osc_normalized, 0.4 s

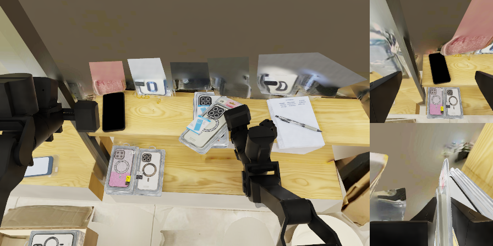R 424 -171 379, 93 20 -30, -23 -28 -93, 11. L 352 229 543, 77 -1 -64, -2 -100 -1, 86. Camera -1 -49 1100, 49 2 -87, 2 -100 -1

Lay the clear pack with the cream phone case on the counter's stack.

[0.203, -0.115, -0.151, 0.090, -0.085, -0.222, 1.00, 0.000, 0.000, 0.000, 0.000, 0.000, 0.000, -1.00]
